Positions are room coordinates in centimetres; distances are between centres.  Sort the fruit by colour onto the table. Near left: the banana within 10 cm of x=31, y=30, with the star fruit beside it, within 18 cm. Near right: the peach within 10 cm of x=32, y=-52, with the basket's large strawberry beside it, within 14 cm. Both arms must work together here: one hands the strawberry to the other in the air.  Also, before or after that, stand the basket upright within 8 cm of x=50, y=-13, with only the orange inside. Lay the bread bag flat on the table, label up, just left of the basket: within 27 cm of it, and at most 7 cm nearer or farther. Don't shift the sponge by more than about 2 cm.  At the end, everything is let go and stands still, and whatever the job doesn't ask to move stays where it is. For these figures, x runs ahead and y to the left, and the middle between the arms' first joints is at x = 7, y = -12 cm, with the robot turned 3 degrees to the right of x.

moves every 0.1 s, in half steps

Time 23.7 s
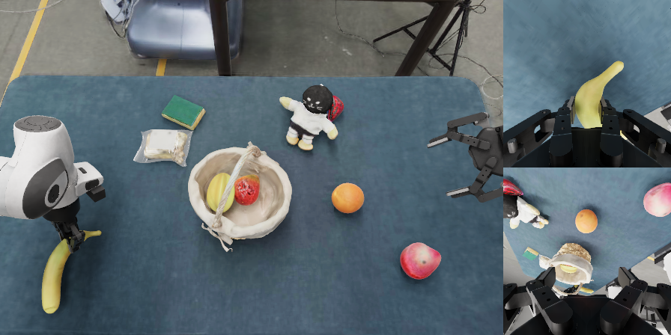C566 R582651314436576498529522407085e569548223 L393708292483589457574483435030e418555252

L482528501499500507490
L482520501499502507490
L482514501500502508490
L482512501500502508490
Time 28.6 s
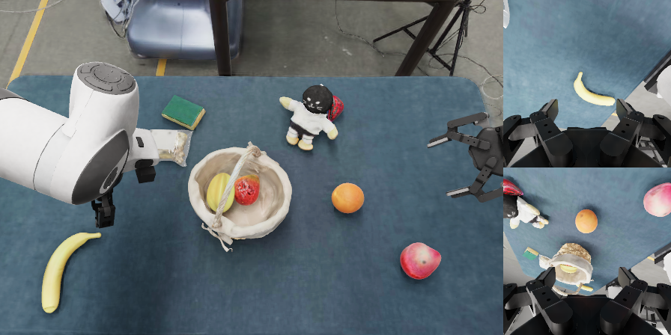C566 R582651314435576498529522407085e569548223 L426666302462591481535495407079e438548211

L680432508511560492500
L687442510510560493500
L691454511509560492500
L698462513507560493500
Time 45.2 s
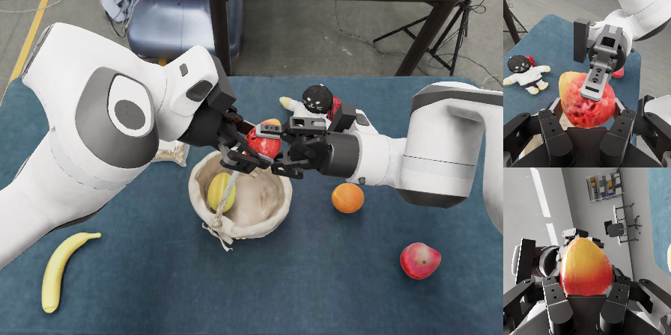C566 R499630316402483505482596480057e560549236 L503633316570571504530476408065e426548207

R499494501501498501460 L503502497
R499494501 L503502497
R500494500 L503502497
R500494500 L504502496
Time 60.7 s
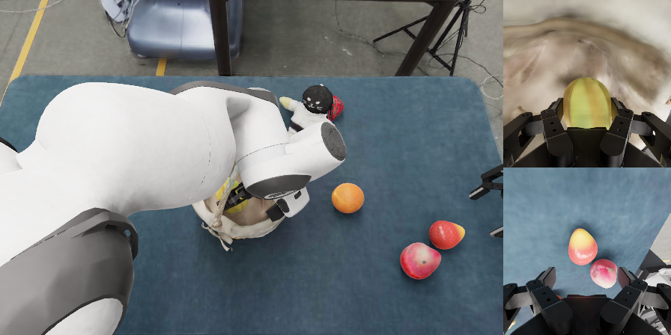C566 R621688302458587474509476403084e573560258 L486698316446584500438460432061e454562261

L531470478531452495490
L533464476531452495490
L536460476531452495490
L538450473530452496490
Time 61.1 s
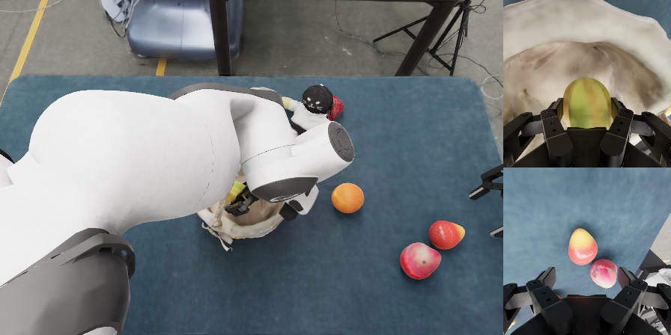C566 R621688302458587474509476403084e573560258 L490695315447585501455473415061e454560258

L538442473530452496490
L543426472527458496490
L548414472525462497490
L554394472520470497490
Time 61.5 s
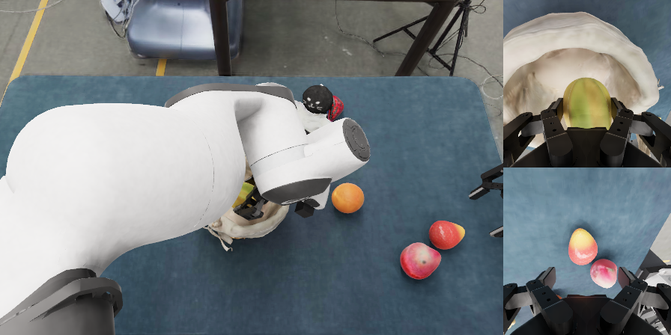C566 R621688302458587474509476403084e573560258 L494687313448585503471486405061e454557252

L562380472514476497490
L565356475509482497490
L567340476504484496490
L521336468500472489490
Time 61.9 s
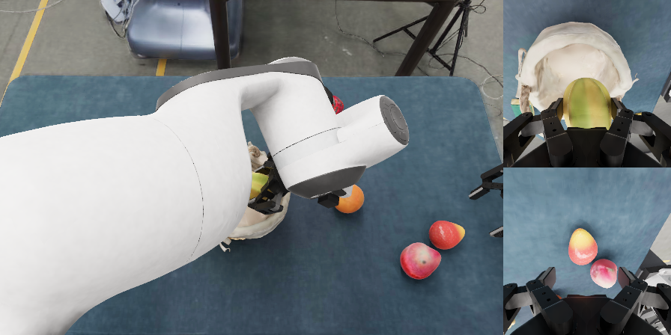C566 R621688302458587474509476403084e573560258 L501667311448585503480491402061e451553244

L478338457496462484490
L416376446493452479490
L370414440493446476490
L343470432493442473490
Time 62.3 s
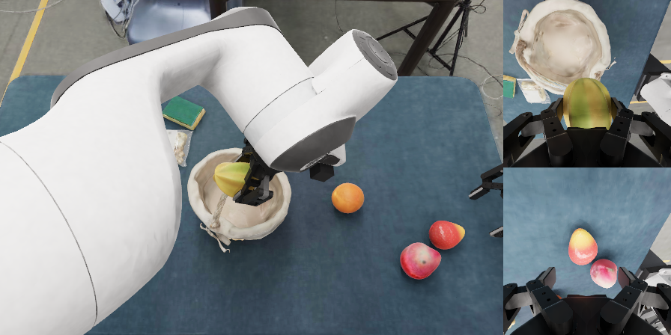C566 R621688302458587474509476403084e573560258 L489649307456589490503490401061e443549230

L332514424495440472490
L338548421496442470490
L349566421497444472490
L359576426497446472490
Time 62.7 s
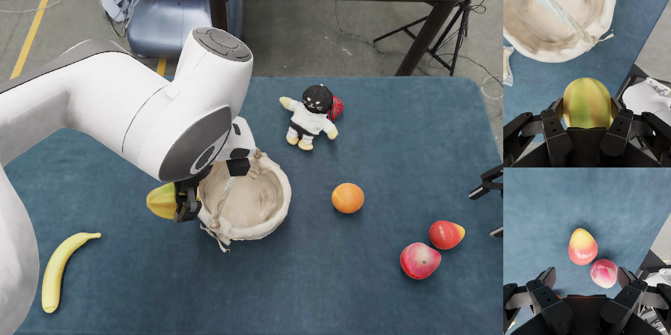C566 R621688302458587474509476403084e573560258 L461655298471592476531485406061e433547214

L366580430500446472490
L372582436500446472490
L373582440500446472490
R479500507501508493500 L375582444500448472490
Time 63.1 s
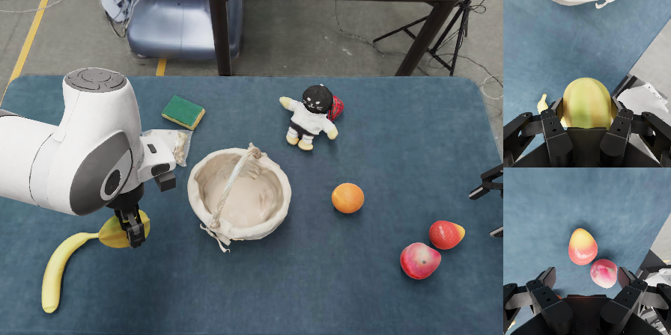C566 R621688302458587474509476403084e573560258 L440667290486594469551480417061e429548207

R459500512504514484500 L376582448500448472490
R418498522507524476500 L389584455502454476490
R385492526509530472500 L400588464502460482490
R354486529510536470500 L428594478500474489490
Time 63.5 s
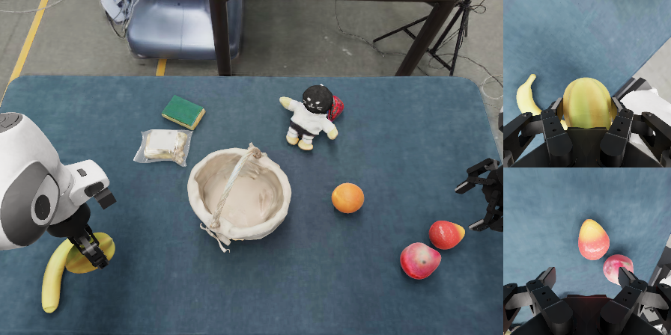C566 R611689307466592482495479402084e569555251 L419682280508595469568472433061e427548207

R337484529510536468500 L448602490497484494490
R330484527512536466500 L470604501496494499490
R330484527513536465500 L484604507
R339486527513536465500 L493592510
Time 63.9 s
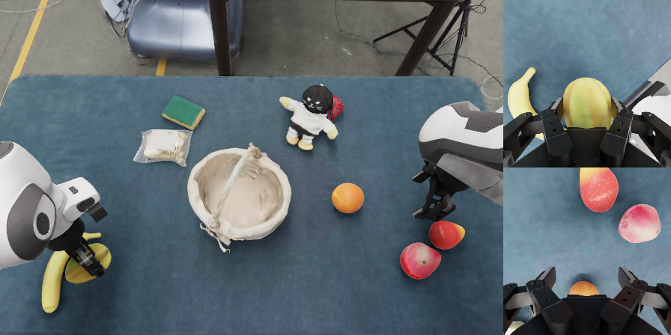C566 R585688313481598492473487404084e563550236 L414696278510595469571471435061e426547220

R348488529512534466500 L500578511
R370492527509530472500 L504560513
R387496528509526475500 L506548517
R415498525506520480500 L507538521
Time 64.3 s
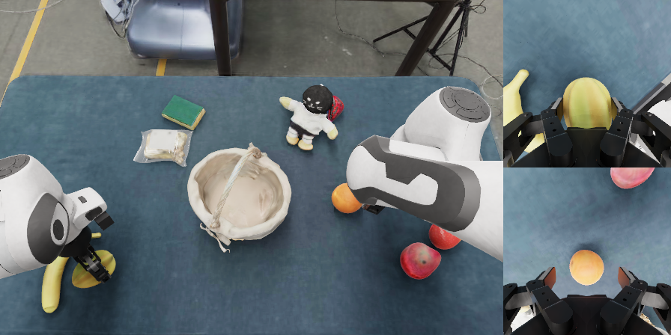C566 R562687317494600500458497409084e560548229 L413705277510594468571470436061e425549234

R435500522503516483500 L507532524
R467500515500510489500 L507524524
R493500513500506492500 L508516523
R508500511500504494500 L508510523
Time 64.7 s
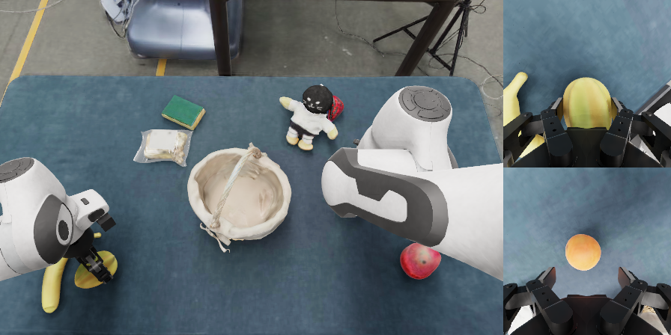C566 R554687318498600501454500411084e558548230 L413708277510594468571470436061e425549238

R513502510500504494500 L508506523
R513502510 L510506524
R513502510 L510506521
R511502509 L507506518
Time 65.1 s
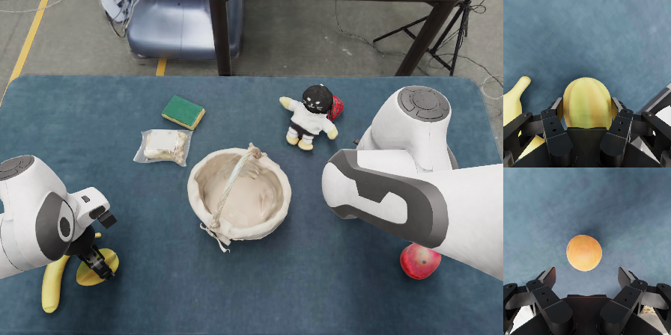C566 R555687319499600501453501412084e558548230 L414708278511594468571470436061e425550239

R508502509 L504506513
R506502509 L503504506
R503502509
R500504506
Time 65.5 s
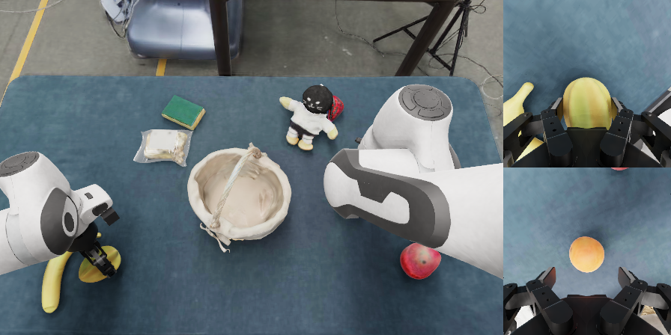C566 R556686319500600502453502412084e558548230 L414709280511594467571470436061e425550242

R500504503
R499504501
hold
hold
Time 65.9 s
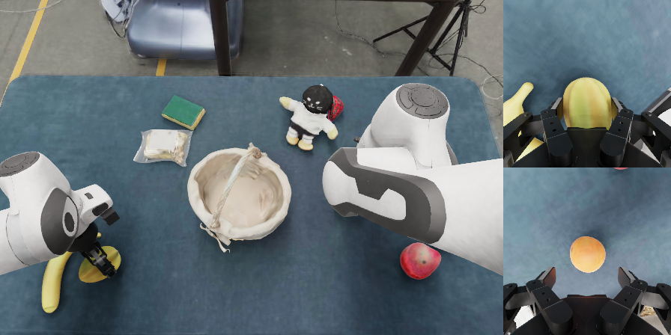C566 R556687320500600501453501412084e558548231 L414709280511594467571470436061e425550242

hold
hold
hold
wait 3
R500520497 L499496499501500499515
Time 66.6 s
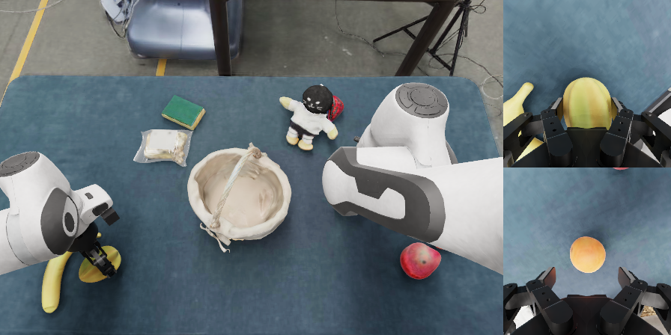C566 R556687320501600501453501412084e558548232 L414709280511594467571470436061e425550242

R500544497 L500496497501500499515
R499568499 L500498497500500500515
R500586500 L499498496500498500511
R497590500
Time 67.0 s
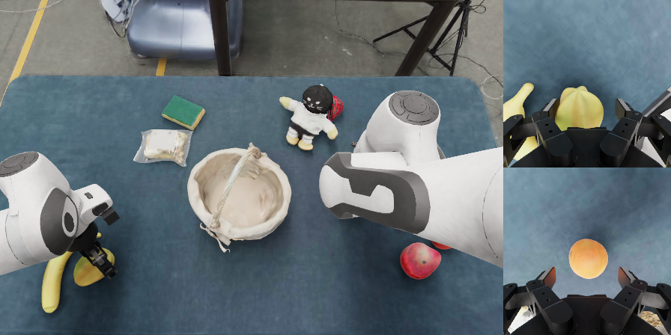C566 R557694320502600500453501412084e556550238 L414709280511594468571470436076e425550241

R496584499
R496574499 L496474507
R497564503 L493450518
R499558504 L490414530
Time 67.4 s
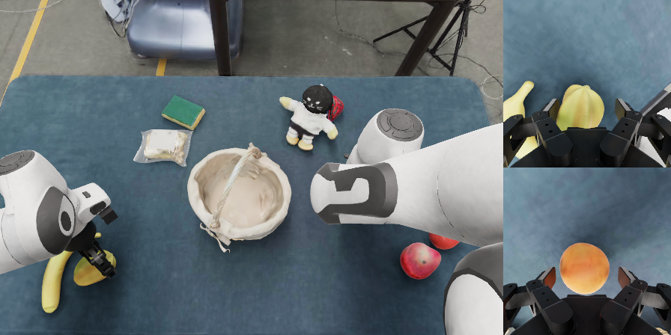C566 R556705319501600499453500412084e553553248 L415706280513594468571469437076e425549237

R501556507 L483388542
R503540509 L480378559503494506500
R504526510 L480382573504486510500
R506512511 L489414606507476516500
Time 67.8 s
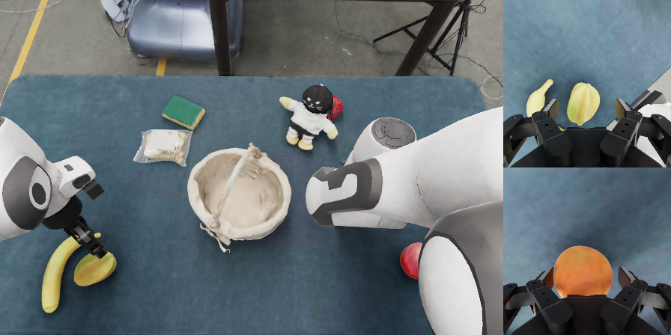C566 R556711318501600499453500412084e552556254 L414689290515595472573471439076e426547225

R503504511 L499446633507468518500
R503500511 L514484660507460521500
R503502506 L529514677506456517500
R503502503 L535536693506454517500
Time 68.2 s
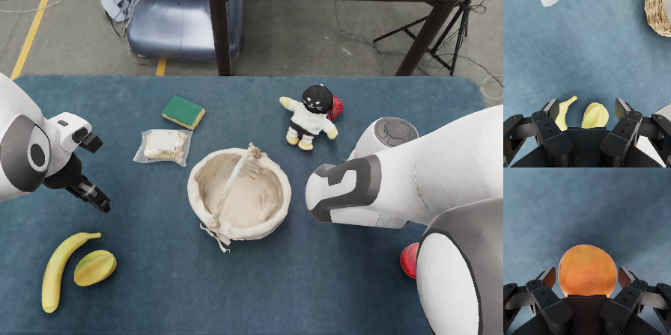C566 R556710320500600501453501412084e552556254 L416681311511598484586482453076e427548228

L537552700504454516500
R500504497 L535558704504454516500
L537556705506452517500
L537552705507454516500
